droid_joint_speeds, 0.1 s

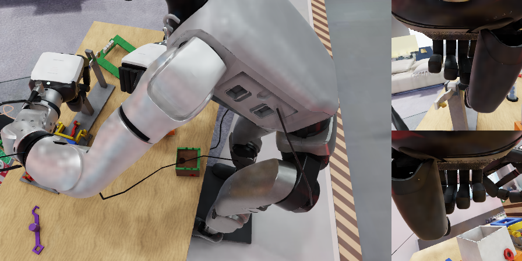R joints -55 -80 73 -8 -50 -15 -69, 122 17 316, -12 76 -64, 37 63 69, 24, tips 6 96 210, -10 165 199, -14 79 131, -32 79 122, -51 87 115. L joints -90 51 -42 27 59 -51 23, 298 -31 310, -22 -29 -93, 1 96 -29, 15, tips -57 -100 196, -69 -159 185, -50 -79 119, -66 -78 108, -83 -83 96. Camera -54 359 879, 8 -48 -87, -99 -17 0

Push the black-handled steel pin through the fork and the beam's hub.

[0.00, 0.00, 0.00, 0.00, 0.00, 0.00, 0.00, 0.73, 0.000, 0.000, 0.000, 0.000, 0.000, 0.000, 0.000, 0.000, 0.000, 0.000, 0.000, 0.000, 0.000, 0.000, 0.000, -0.09, 0.02, -0.01, 0.20, -0.02, -0.14, 0.12, 0.67, 0.000, 0.000, 0.000, -0.010, -0.089, 0.006, 0.000, 0.000, 0.000, 0.000, 0.000, 0.000, 0.000, 0.000, 0.000]
